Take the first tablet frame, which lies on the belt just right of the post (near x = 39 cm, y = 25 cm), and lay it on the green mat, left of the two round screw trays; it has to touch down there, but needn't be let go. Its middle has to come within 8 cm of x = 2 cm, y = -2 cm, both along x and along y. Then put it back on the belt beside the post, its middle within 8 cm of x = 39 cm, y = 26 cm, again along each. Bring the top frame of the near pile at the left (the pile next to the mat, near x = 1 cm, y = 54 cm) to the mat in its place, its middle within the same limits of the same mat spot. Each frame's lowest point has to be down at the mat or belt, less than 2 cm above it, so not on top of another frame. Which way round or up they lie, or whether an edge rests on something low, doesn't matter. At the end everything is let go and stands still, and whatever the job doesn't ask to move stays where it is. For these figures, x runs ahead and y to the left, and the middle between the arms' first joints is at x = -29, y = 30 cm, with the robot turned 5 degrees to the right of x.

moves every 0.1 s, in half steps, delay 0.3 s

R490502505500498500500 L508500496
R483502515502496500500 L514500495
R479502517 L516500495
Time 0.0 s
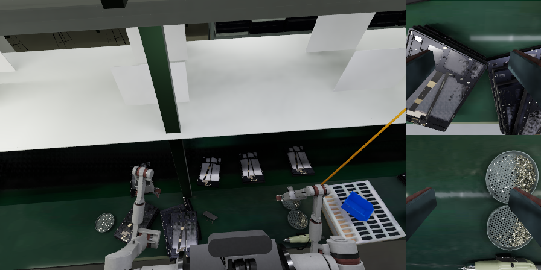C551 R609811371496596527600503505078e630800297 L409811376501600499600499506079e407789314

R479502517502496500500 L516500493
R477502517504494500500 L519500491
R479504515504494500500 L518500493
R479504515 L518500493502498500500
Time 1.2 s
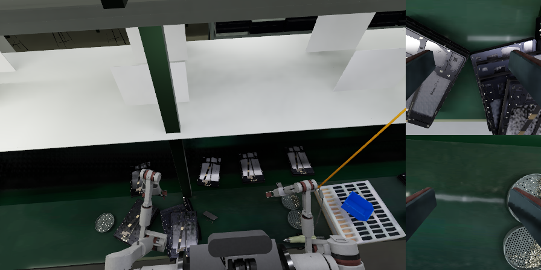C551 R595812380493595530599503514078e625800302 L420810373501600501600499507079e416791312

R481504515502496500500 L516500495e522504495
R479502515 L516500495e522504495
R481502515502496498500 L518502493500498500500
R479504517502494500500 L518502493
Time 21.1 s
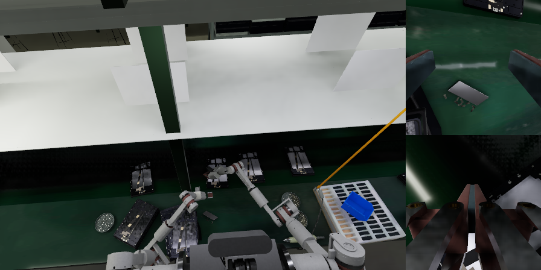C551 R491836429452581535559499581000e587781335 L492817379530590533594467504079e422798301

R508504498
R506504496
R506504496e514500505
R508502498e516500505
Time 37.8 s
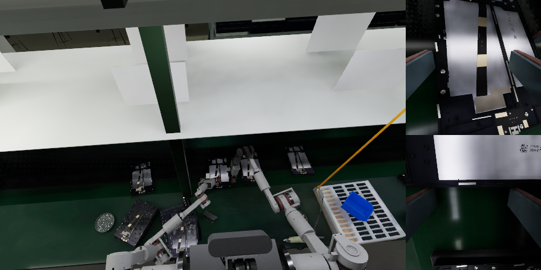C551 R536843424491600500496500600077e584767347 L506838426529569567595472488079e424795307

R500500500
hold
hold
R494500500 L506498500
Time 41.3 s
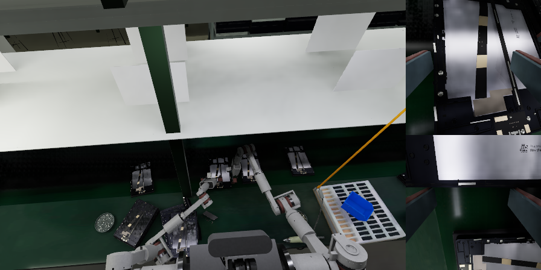C551 R538834419492600500498500600078e586771345 L508830422527570566596474488082e426795308

R503500480 L515496479500502496500
R505498476 L518496475e509512477
R508500474 L518498473500504496500e514512475
R508500474 L520498471
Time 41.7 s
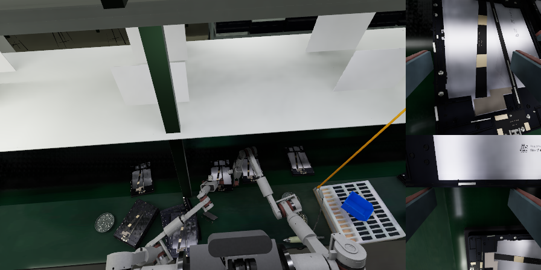C551 R540834414492600500498500600078e588775341 L510830417528570565596473487082e426797305

R508500474 L518496471
R508502474 L520496471498502498500
R506500474 L520498473498504498500
R505500478 L517496477
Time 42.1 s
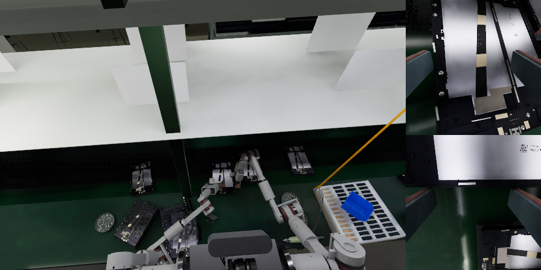C551 R542834409492600500498500600078e590779337 L512830412530570565595472485082e427799300

R505500478 L516496475500504496500e512510475
R507500476 L518496473e514510471
R508500474 L520498471
R508500474 L520498471498502496500
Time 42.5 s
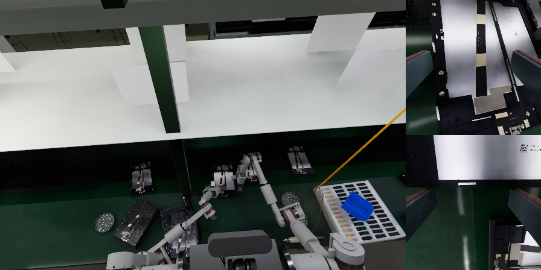C551 R545834404492600500498500600078e592783334 L515830407532570564595472484082e428800298

R507500476 L518496473
R507500476 L518496473500504498500
R508500474 L520496471
R505500478 L518496475498504496500e516506475
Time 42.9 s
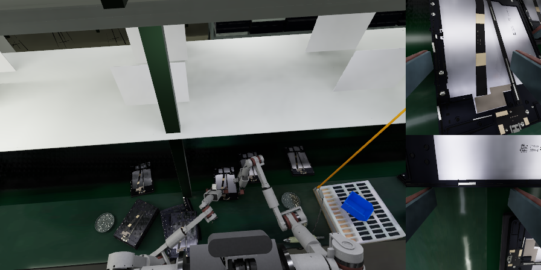C551 R547834399492600500498500600078e595786330 L517830401533570563594471483082e430801293

R505500478 L518498475e516506473
R507500476 L520496475
R509500477 L520496473500504496500
R509500477 L520496473
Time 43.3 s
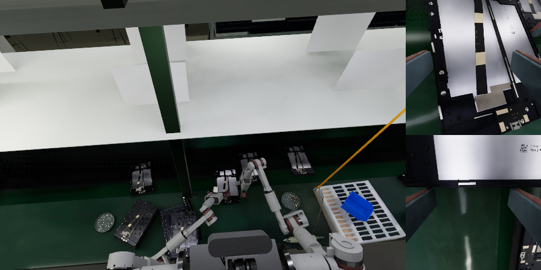C551 R549834394492600500498500600078e597789326 L519830396535570562593470481082e431803289

R509500477 L520498473e515504477
R510500475 L522496471498504498500e520504473
R510500475 L522496471498504496500
R507500480 L519496477
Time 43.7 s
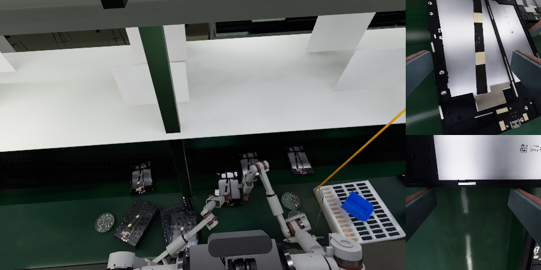C551 R552834389492600500498500600078e599792323 L522830391537570561593469479082e432804285

R509500481 L519496477498502496500
R511500477 L522496475
R513500477 L524496475500504498500
R513500477 L524496473
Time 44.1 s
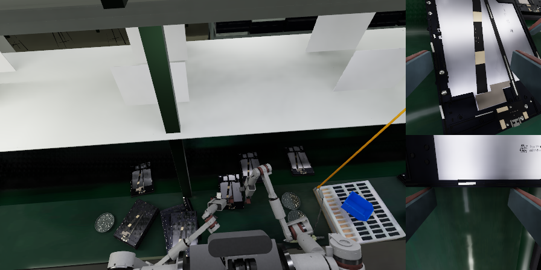C551 R555834384492600500498500600078e602794319 L525830386539570560592468478082e434804280

R513500477 L524496473500504498500e520502471
R513500477 L524496473e522502469
R513500479 L524496473498502496500
R509500483 L521496477
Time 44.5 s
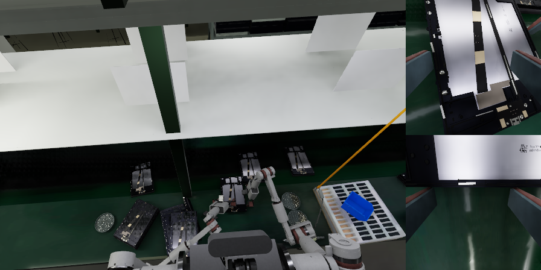C551 R558834380492600500498500600078e604796315 L528830381540570559592467477082e435805278

R513500483 L521496481
R517500481 L525496480
R517502481 L527496480500502498500
R517502481 L527498480
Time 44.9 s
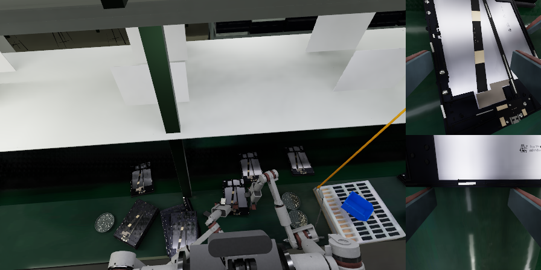C551 R562834375492600500498500600078e607798312 L532830377541570558591466476082e438805273

R517500481 L525498480500504496500e522498475
R517500481 L527496478e524498473
R517500483 L525496480
R515500485 L525496483
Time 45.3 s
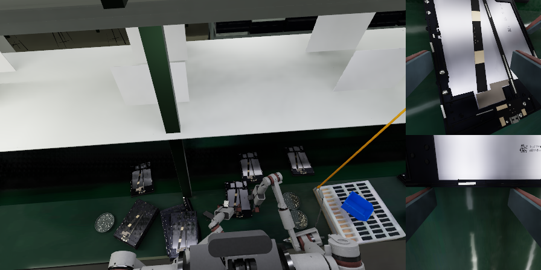C551 R566834371492600500499500600078e611799308 L536830373542570558591465475082e441805271

R517500485 L527498484
R519500485 L527496484
R521502485 L529496484498502498500
R523502485e527502488 L531496484
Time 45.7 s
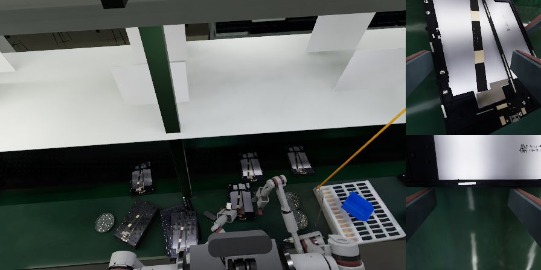C551 R570834368492600500499500600078e614800305 L540830369543569558590465475082e445804267

R523500485e527502488 L531496484
R523500485 L529496484500502498500
R521500485 L529496486
R519500487 L527494488500502498500
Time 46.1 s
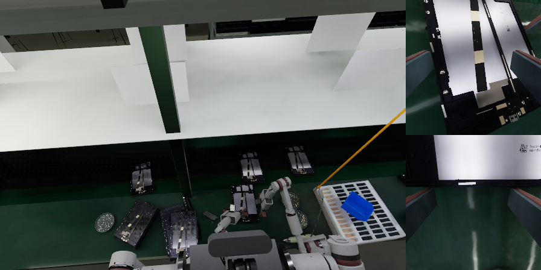C551 R575834365492600500499500600078e619801302 L545830366544570557590464475082e448804266

R517506489 L525500485e517496483
R517510489 L525504487e517496481
R517510487 L525504487500502498500
R515508489 L523504487
